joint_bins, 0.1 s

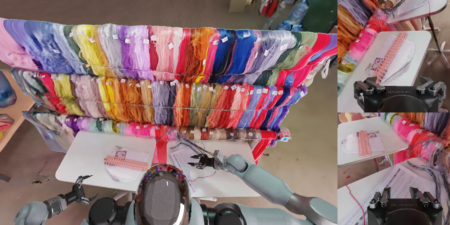R joints -134 -3 75 128 63 -19 -23, 354 -133 61, 33 71 -62, 89 -45 -5, 45. L joints 169 -70 -112 -130 -31 -31 53, 174 391 117, 63 -44 -64, -78 -36 -51, 101. Camera -94 -19 1076, 63 3 -77, 4 -100 0

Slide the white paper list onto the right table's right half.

128 144 130 130 126 119 127 108 128 128 128 128 128 128 128 255
